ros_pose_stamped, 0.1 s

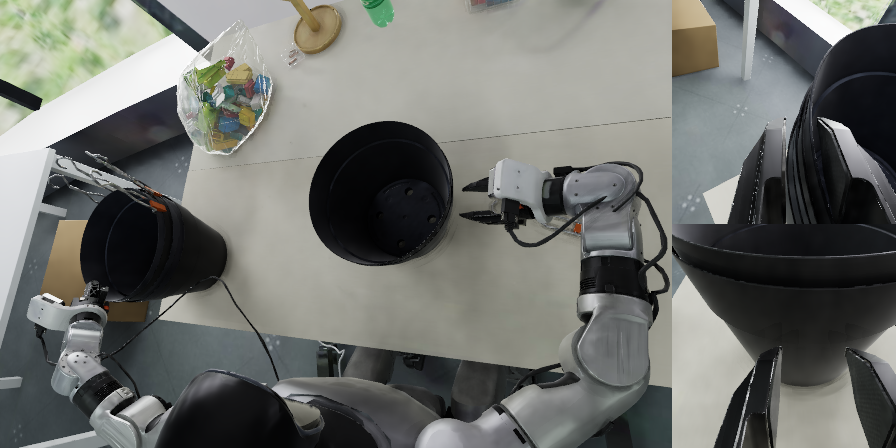R 328 -116 137, 3 95 -31, 100 -3 0, 34. L 124 599 219, 55 72 -42, 83 -50 23, 16. Camera 155 -204 718, 20 46 -87, 13 -89 -44
right_pose: {position: {x: 0.3281, y: -0.1158, z: 0.1371}, orientation: {x: -0.581, y: -0.563, z: -0.422, w: 0.409}}
right_gripper: {position: 0.0337}
left_pose: {position: {x: 0.1236, y: 0.5991, z: 0.2187}, orientation: {x: -0.701, y: -0.465, z: -0.511, w: 0.178}}
left_gripper: {position: 0.0160}

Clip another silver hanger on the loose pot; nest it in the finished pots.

right_pose: {position: {x: 0.3282, y: -0.1160, z: 0.1370}, orientation: {x: -0.581, y: -0.563, z: -0.422, w: 0.409}}
left_pose: {position: {x: 0.1273, y: 0.6002, z: 0.2278}, orientation: {x: -0.692, y: -0.463, z: -0.525, w: 0.177}}
left_gripper: {position: 0.0167}
